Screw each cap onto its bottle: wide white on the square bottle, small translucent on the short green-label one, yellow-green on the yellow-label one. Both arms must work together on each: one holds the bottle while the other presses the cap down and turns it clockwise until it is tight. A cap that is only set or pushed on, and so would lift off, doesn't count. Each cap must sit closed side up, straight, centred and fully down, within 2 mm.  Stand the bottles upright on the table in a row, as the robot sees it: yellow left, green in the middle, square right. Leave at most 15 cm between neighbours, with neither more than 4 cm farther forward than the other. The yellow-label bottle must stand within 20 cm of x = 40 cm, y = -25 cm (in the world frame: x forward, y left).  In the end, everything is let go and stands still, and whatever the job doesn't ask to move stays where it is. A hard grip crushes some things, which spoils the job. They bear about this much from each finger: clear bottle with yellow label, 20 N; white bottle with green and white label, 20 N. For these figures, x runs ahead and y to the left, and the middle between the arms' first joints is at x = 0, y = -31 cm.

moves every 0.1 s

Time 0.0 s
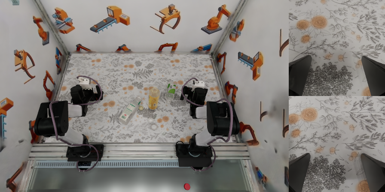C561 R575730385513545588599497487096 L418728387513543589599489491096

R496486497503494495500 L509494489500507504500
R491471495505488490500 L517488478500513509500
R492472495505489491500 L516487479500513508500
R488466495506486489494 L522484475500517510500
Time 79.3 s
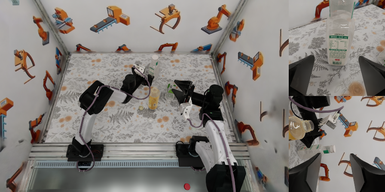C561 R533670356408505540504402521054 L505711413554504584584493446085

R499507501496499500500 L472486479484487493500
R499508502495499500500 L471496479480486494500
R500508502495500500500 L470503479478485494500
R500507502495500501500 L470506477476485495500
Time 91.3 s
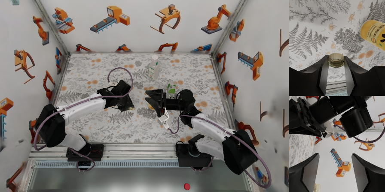C561 R499679345400501507499400498062 L478716352525588541587461531029

R501492502503501502500 L500463519529520489500
R501492502503501502500 L501463518529520488500
R500493501503501502500 L503462516529521488500
R500493501503501502500 L505461515529521488500
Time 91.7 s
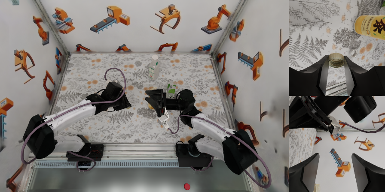C561 R499679345400501507499400498062 L475711352538578550588452507029

R500493501503501502500 L508459515530521488500
R501493502503501502500 L510458514530521488500
R501493502503501502500 L511458514530521487500
R501493502503501502500 L514457513531522487500
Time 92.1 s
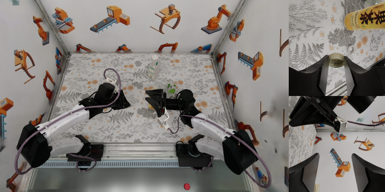C561 R499678345400501507499400498062 L476706352553566553583447483029

R500494501503501502500 L515456512531522487500
R500494501503501502500 L518454511532522487500
R500495501502501502500 L519452510533521487500
R501496502 L520452509533521486500
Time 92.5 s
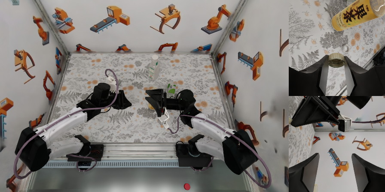C561 R499677345400500507500400496062 L479701352568553550573446458029

R501497502 L519451509533521486500
R501498501 L518451509533521486500
L518450507534521486500
L517452505533521486500
